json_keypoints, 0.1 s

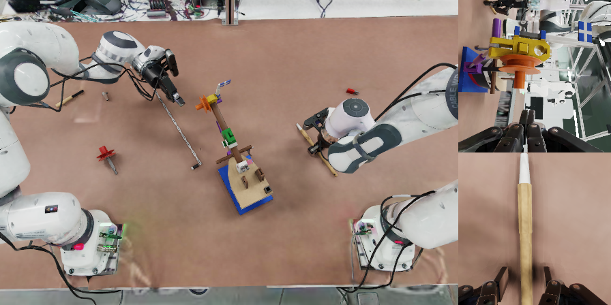R 293 -337 12, -1 1 -100, 52 -85 -1, 44. L 401 186 225, -75 -66 -1, 2 -4 100, 1. Camera -85 18 1042, 34 0 -94, -1 -100 -1
{"right": {"points": [293.3, -339.1, 132.2, 275.8, -310.1, 12.7, 309.2, -364.9, 11.8]}, "left": {"points": [490.3, 265.2, 226.4, 400.8, 185.1, 235.2, 400.4, 186.0, 214.7]}}

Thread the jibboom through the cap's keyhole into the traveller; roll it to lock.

{"right": {"points": [293.3, -339.1, 132.2, 286.4, -327.5, 12.4, 298.6, -347.5, 12.1]}, "left": {"points": [490.2, 265.2, 226.5, 400.7, 185.2, 235.0, 400.3, 186.0, 215.0]}}
